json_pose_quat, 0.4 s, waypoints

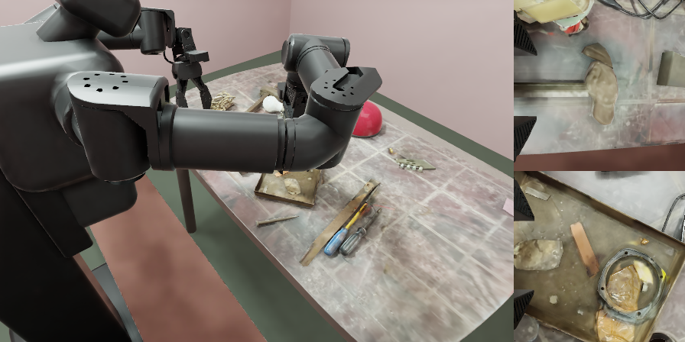R 429 -155 72, 1 1 -100, 88 -48 0, 69. L 345 242 78, -6 -35 -93, -100 1 7, 61. Camera -67 -641 707, 44 58 -68, 80 -60 0
{"right": {"position": [0.429, -0.155, 0.072], "rotation": [0.003, -0.860, -0.511, -0.006], "gripper": 0.069}, "left": {"position": [0.345, 0.242, 0.078], "rotation": [0.150, 0.695, -0.695, 0.103], "gripper": 0.061}}

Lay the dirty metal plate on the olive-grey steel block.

{"right": {"position": [0.429, -0.156, 0.061], "rotation": [0.001, -0.860, -0.511, -0.003], "gripper": 0.068}, "left": {"position": [0.342, 0.239, 0.070], "rotation": [0.151, 0.693, -0.698, 0.095], "gripper": 0.060}}
